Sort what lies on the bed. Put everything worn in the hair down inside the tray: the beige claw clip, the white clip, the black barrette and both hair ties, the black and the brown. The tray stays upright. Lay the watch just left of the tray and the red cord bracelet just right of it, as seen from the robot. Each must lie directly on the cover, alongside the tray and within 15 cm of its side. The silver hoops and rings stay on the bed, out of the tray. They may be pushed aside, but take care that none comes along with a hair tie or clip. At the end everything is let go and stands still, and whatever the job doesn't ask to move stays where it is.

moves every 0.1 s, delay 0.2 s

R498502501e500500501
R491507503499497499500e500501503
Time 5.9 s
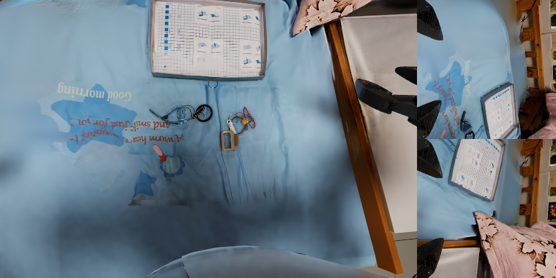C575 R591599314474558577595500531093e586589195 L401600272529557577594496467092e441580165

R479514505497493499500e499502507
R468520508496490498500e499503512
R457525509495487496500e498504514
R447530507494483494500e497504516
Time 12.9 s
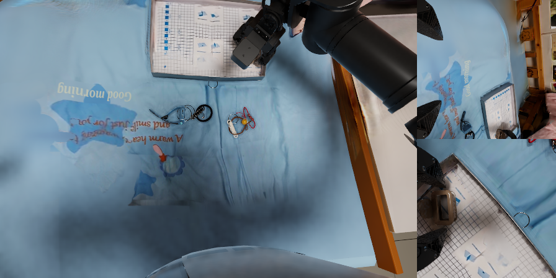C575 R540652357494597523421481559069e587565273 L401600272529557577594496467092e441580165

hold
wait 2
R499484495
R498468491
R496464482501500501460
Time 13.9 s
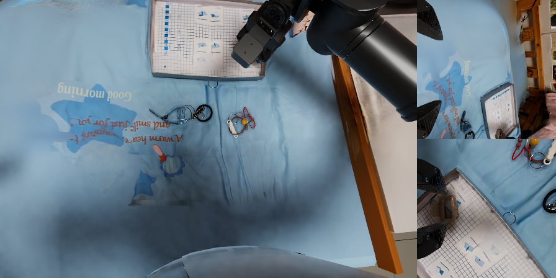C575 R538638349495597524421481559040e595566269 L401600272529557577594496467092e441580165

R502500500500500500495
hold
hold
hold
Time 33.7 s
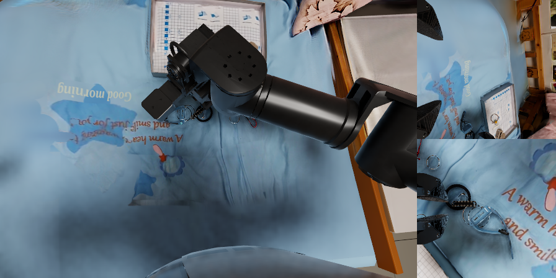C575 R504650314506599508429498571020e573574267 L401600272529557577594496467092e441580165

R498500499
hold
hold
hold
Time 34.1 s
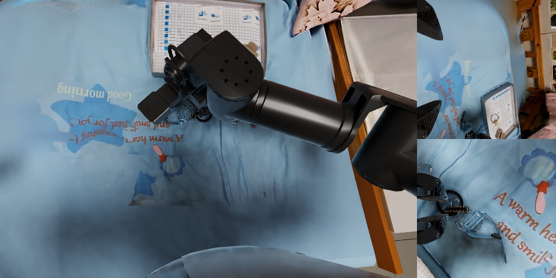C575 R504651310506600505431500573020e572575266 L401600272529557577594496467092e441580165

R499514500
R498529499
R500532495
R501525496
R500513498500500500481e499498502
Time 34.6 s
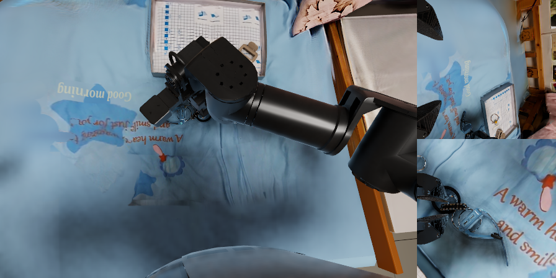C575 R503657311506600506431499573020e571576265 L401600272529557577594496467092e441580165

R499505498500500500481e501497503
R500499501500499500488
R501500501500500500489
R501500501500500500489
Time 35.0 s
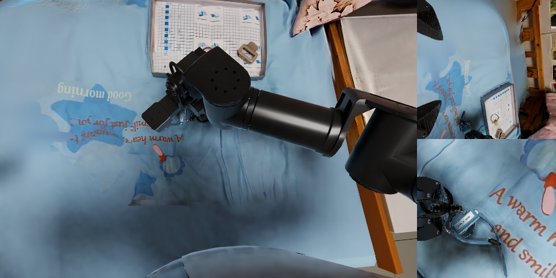C575 R503662310506600506431500572013e570576265 L401600272529557577594496467092e441580165

R501500501501500500489
R501494502502499501490
R500489502502497501490
R499476509505494502490
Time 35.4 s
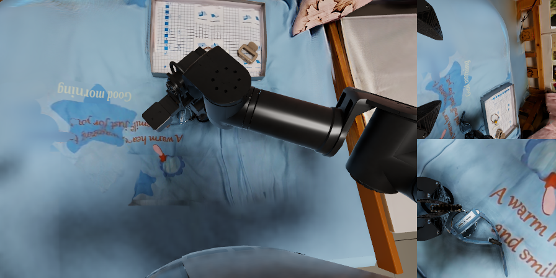C575 R503662311505600506431499572013e570576265 L401600272529557577594496467092e441580165

R498465517508491503490
R498458522510489504490
R497455523511488505490
R498472516507493503490e516487510
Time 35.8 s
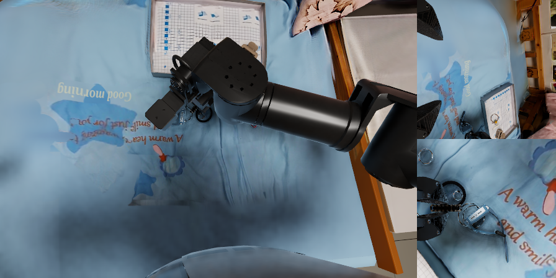C575 R503652315501599515424491565013e576573267 L401600272529557577594496467092e441580165

R499489507502498501490e506492506
hold
hold
hold
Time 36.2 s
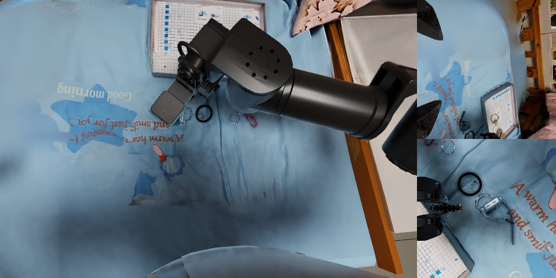C575 R502642320496597522420484557013e581569270 L401600272529557577594496467092e441580165

R499501514502494500490
R497501529504487500490
R501499529504491499490
R501498530505491499490
R497500532505487499490
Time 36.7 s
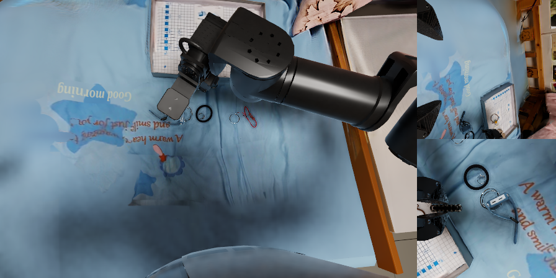C575 R501643326493597524414482548013e581567273 L401600272529557577594496467092e441580165

R498498527504490499490
R497497528504490499490
R495500531504487499490
R498499528504491499490
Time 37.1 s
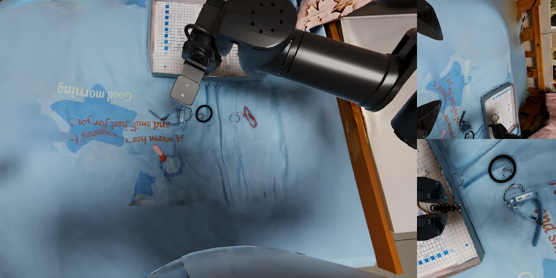C575 R501643337491595529408481535013e580562277 L401600272529557577594496467092e441580165

R498498529504490499490
R495500531505486500490
R499498529505491499490
R501507526503494499490
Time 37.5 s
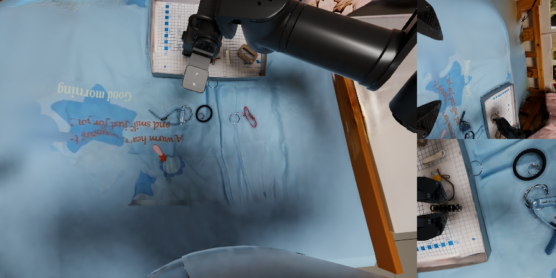C575 R499643348485594532403480515013e574556281 L401600272529557577594496467092e441580165

R496517525502493500490
R500515524502495499490
R501511512
R500510503
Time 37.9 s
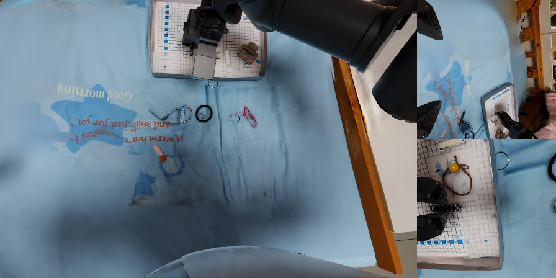C575 R498647359481592534402479503013e565552283 L401600272529557577594496467092e441580165

R499507499500500499516
R499504497500500499516
R498502497500500500514
R499502498500500500506
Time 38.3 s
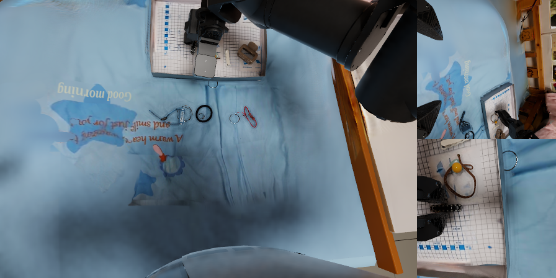C575 R499650362482592535402480502018e559551283 L401600272529557577594496467092e441580165

R501502499
hold
hold
hold
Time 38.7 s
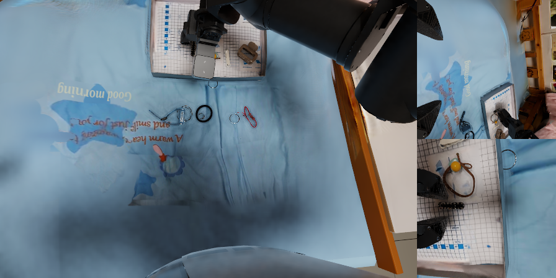C575 R498650361483592535402481502027e559551283 L401600272529557577594496467092e441580165

R502484496
R505467493
R511463487
R515465481
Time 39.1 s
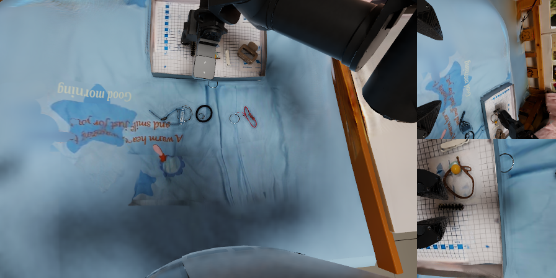C575 R500647359484592535402482503027e564551283 L401600272529557577594496467092e441580165

R510482485
R501495493
R497500498
hold
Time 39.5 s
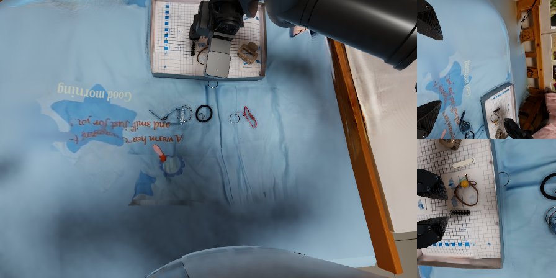C575 R505636355483592535402481503027e579550284 L401600272529557577594496467092e441580165

hold
R501502494499497499500e501499501
R507507478496491495500e504496501
R518513459493483488500e509492502
R532517445492477483500e513489502
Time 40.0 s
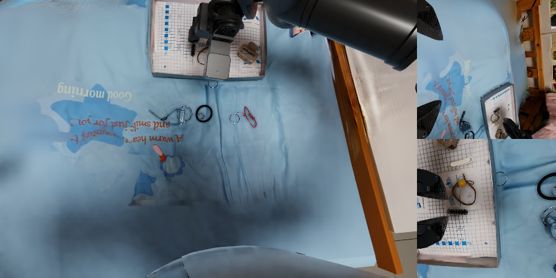C575 R504637353483592534402481501027e579550284 L401600272529557577594496467092e441580165

R545518436490472480500e517488502
R559517432489471478500e518487501
R565511437489472479500e518487501
R564506446489475481500e516488500
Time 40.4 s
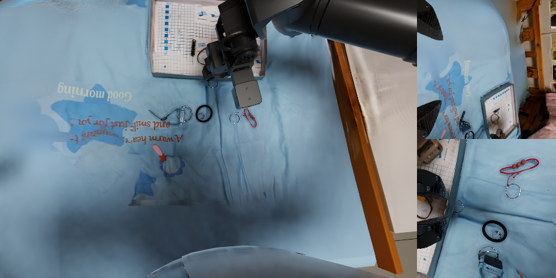C575 R518645328498599516406504466027e585546284 L401600272529557577594496467092e441580165

R554501460491481485500e512490500
R534499477495488491500e508493500
R515499491498495496500e504496500
R504499499
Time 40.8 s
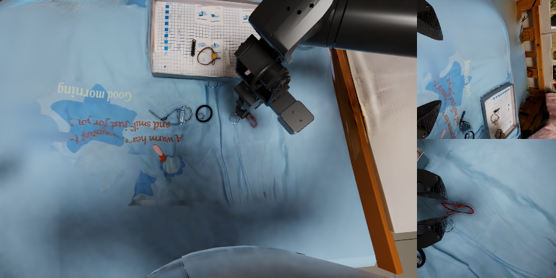C575 R541647308518598505424517437027e590543284 L401600272529557577594496467092e441580165

R501499501
R501499501
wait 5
R498507501501505501500
R497514501502509501500
R497519499502511500500
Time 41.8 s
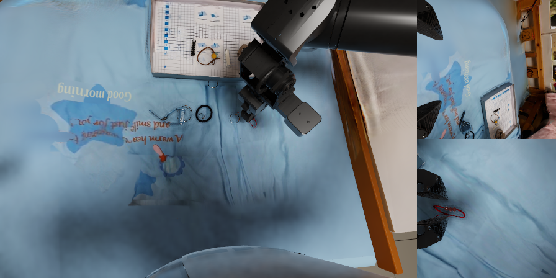C575 R543647307520598505425519436027e591542284 L401600272529557577594496467092e441580165

R497520499501511500500
R498520499500506501500
R502521499
R502513499500501500473
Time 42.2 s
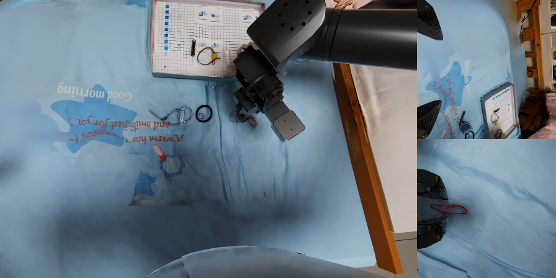C575 R542653307521598505418520447027e590546283 L401600272529557577594496467092e441580165

R501505498500501500473
R500501499500500500482
R500501499500500500495
R501501500500500500495
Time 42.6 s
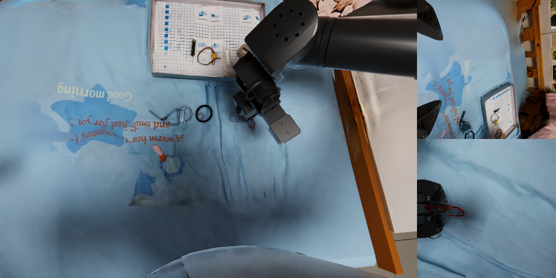C575 R542658307520598505417520448007e589548283 L401600272529557577594496467092e441580165

R501501500500500500495
R501496500500501501495
R502491501501502501495
R509481510503504502495
R515473518504505504495
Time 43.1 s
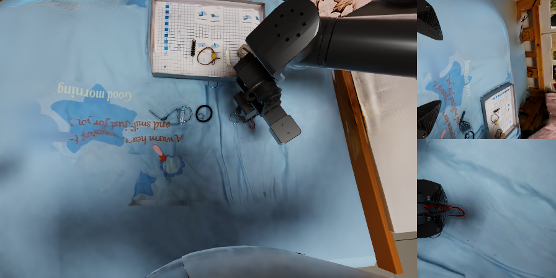C575 R543657307520598504416519448007e591548282 L401600272529557577594496467092e441580165

R522467525505506505495
R522466526505507505495
R523465526505507505495
R523465526505506505495
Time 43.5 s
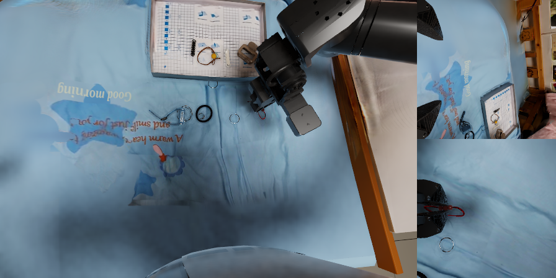C575 R549647313516598508412517456007e600542281 L401600272529557577594496467092e441580165

R514478517504504503495
R503491507
R498499500
hold
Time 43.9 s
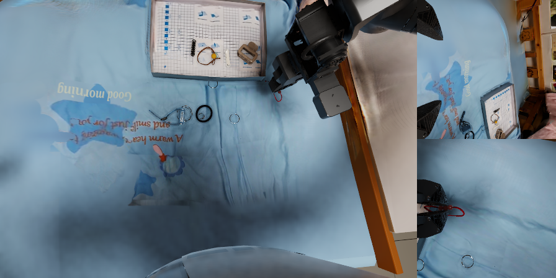C575 R557637321511599512408515463007e609536278 L401600272529557577594496467092e441580165

hold
R511501510500502502495
R523502519501505504495
R531502525502507504495
R530502524501507505495
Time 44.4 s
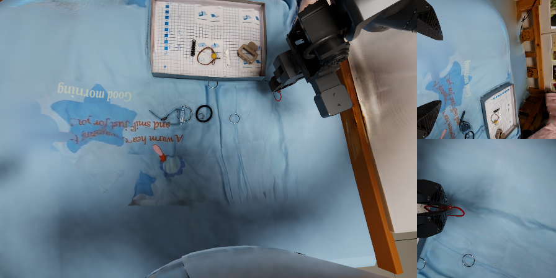C575 R558638323509599512408513464007e610536277 L401600272529557577594496467092e441580165

R529502525501507505495
R530501525502507504495
R529502524502507504495
R529502524501507504495
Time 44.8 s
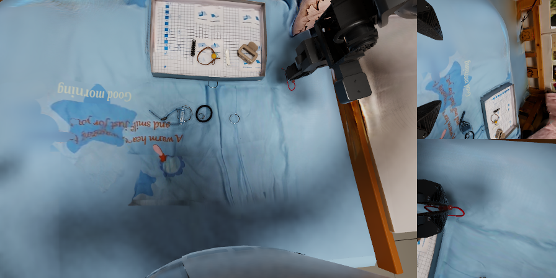C575 R570639332503599513404507473007e613535275 L401600272529557577594496467092e441580165

R528501523501506504495
R517500516501504503495
R512500512501503502495
R511500512501503502495
